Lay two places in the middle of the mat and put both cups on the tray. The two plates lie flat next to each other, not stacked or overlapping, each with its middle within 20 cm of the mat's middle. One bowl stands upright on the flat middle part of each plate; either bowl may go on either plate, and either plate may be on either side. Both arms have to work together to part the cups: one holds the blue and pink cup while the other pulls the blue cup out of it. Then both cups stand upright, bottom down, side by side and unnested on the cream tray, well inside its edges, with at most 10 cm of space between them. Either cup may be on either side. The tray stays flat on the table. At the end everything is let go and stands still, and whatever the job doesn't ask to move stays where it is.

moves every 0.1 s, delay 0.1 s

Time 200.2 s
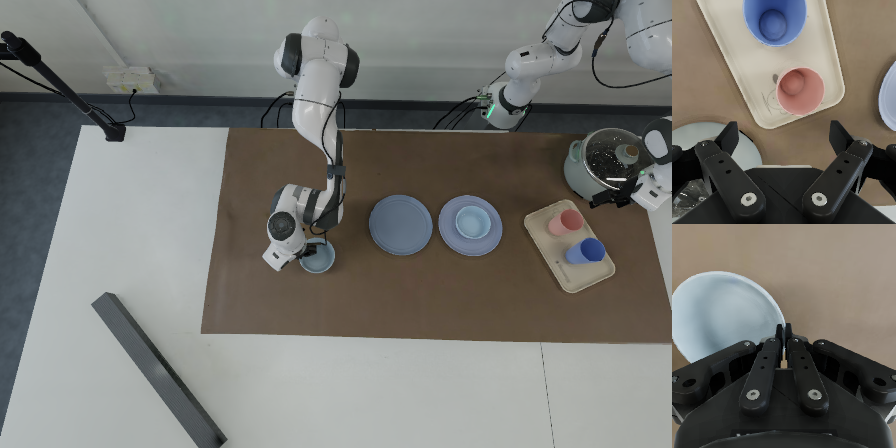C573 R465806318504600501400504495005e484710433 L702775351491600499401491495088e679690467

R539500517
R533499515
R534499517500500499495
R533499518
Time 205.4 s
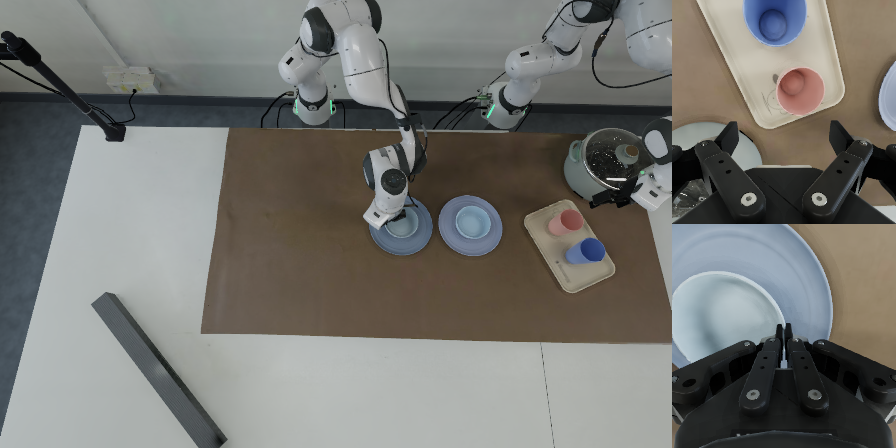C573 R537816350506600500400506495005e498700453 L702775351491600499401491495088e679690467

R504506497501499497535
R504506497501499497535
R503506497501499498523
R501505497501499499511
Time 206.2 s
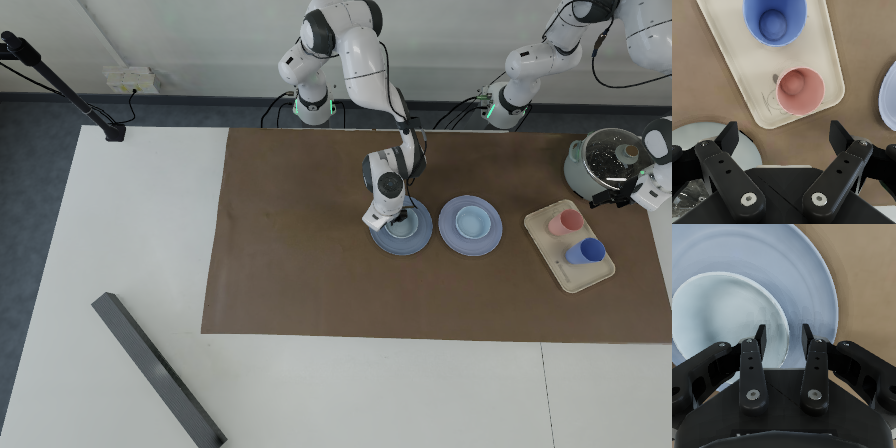C573 R538818350509600501401509495040e498701452 L702775351491600499401491495088e679690467

hold
hold
hold
R499478501
R499457502
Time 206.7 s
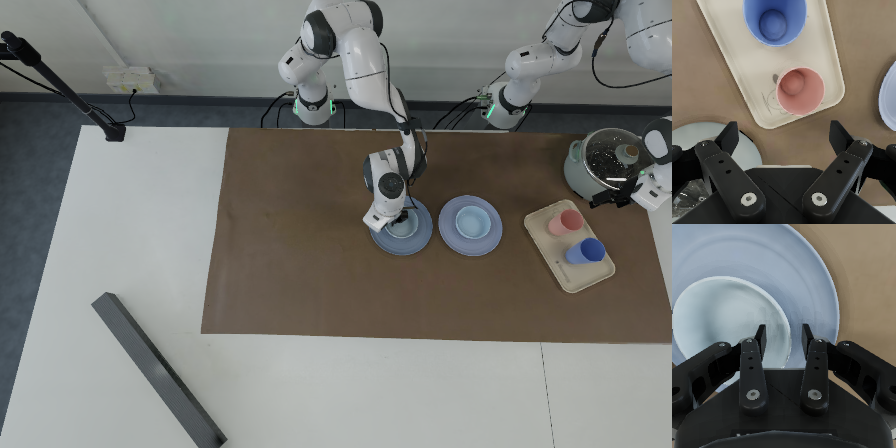C573 R539817349509600500401509495040e498700452 L702775351491600499401491495088e679690467

R497437504500500501540
R495425508500500501540
R490422517500501502540
R486425524500502502534
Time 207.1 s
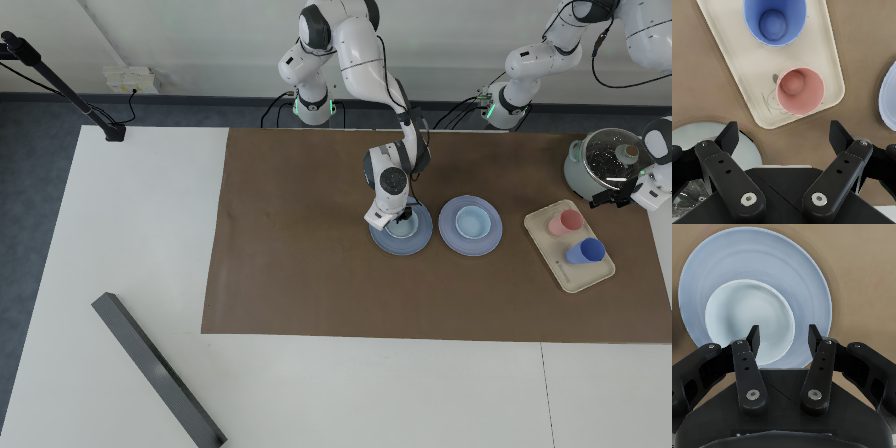C573 R539799348511599501401511493065e494697455 L702775351491600499401491495088e679690467

R487449522500502502522
R490472518500503502510
R492491513500503503500
R493502510500503504500
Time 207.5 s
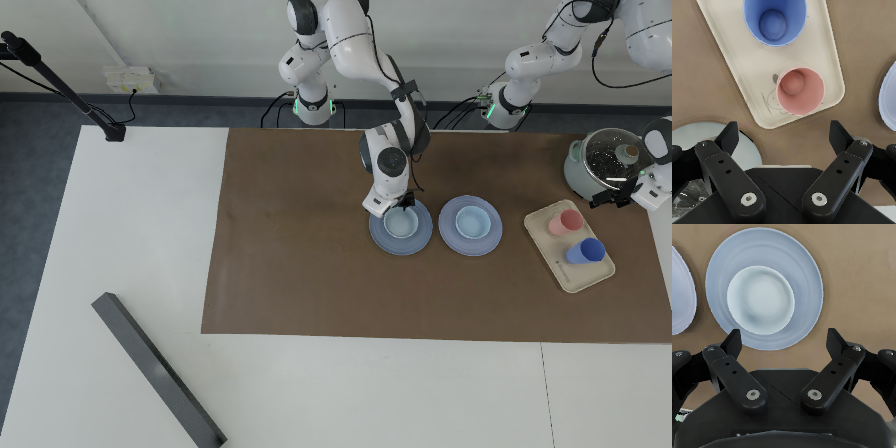C573 R537785351512599500401512492087e489693461 L702775351491600499401491495088e679690467

R493504510500503504500
R494503509500503504500
R495501508500502503500
R497498506
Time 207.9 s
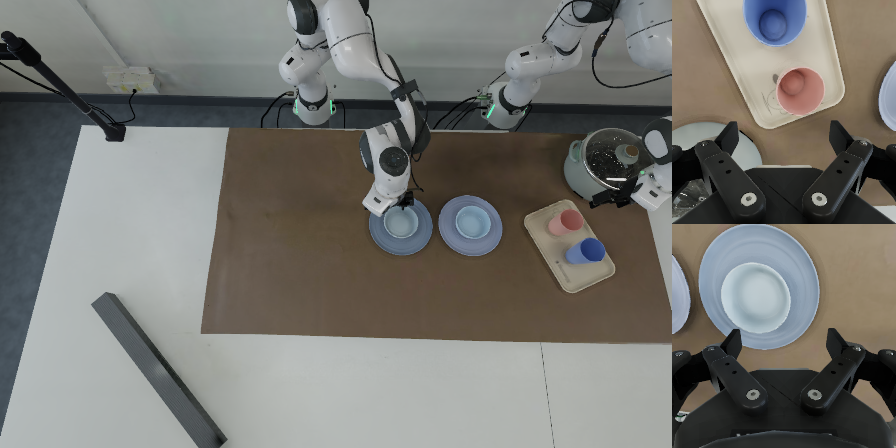C573 R536787352509600501401509494087e489693461 L702775351491600499401491495088e679690467

R498497504
R498496503
R499498501
R499499500
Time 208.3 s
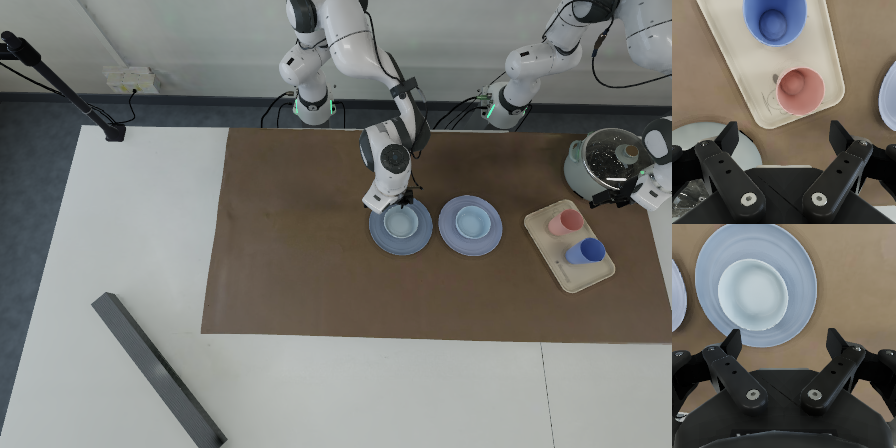C573 R536786353508600501400508495087e488693462 L702775351491600499401491495088e679690467

hold
R501501499
R501501498
R501501498
R501501498
R501501498
R501501498
R501501498
R501501498
R501501498
R501501498
R501501498
R501501498
R501501498
R501501498
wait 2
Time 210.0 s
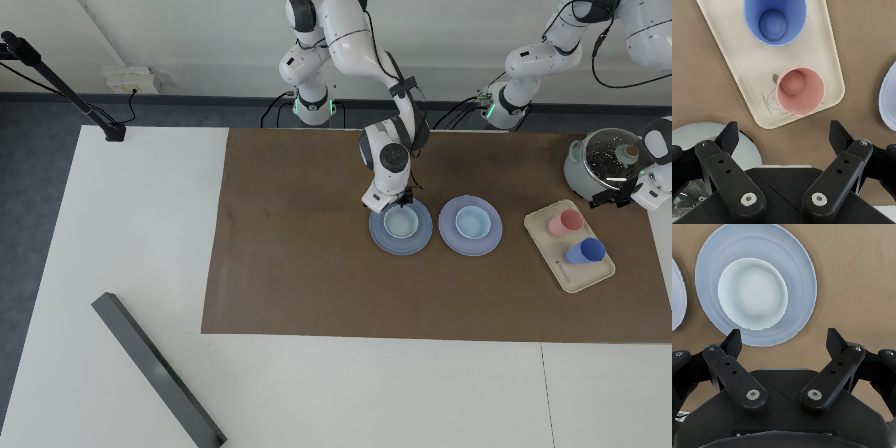C573 R536786354509600501401509495087e487693462 L702775351491600499401491495088e679690467

hold
hold
hold
hold
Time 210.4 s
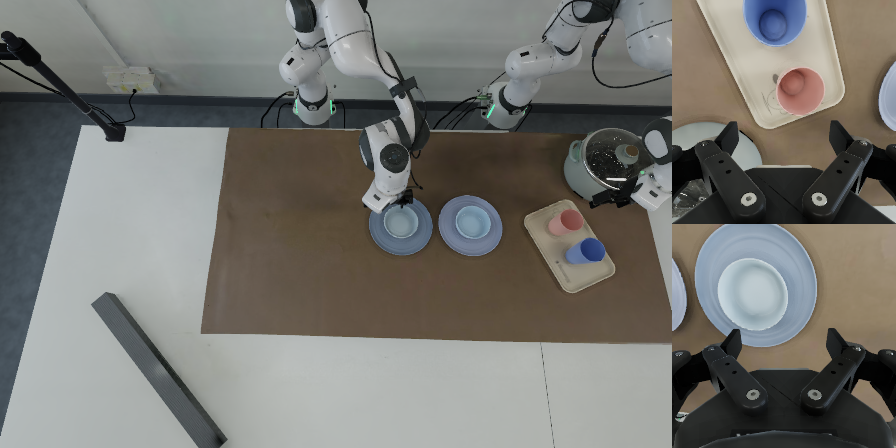C573 R536786353508600500401509495087e488693462 L702775351491600499401491495088e679690467

hold
hold
hold
hold
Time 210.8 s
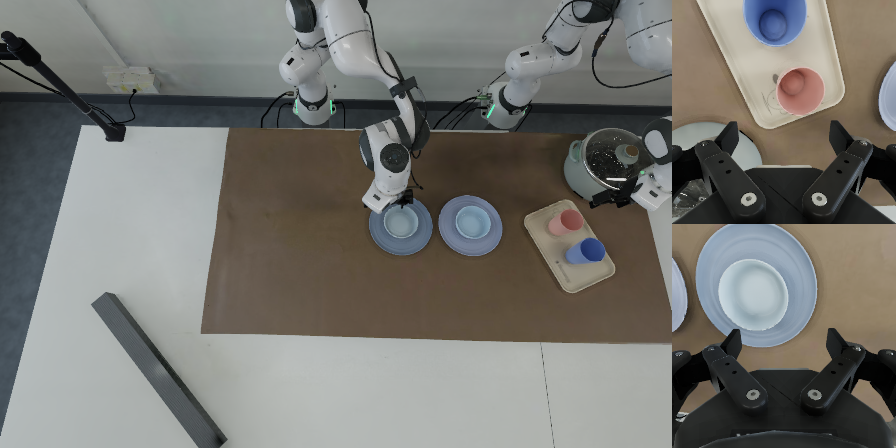C573 R536786353509600500401509495087e488693462 L702775351491600499401491495088e679690467

done
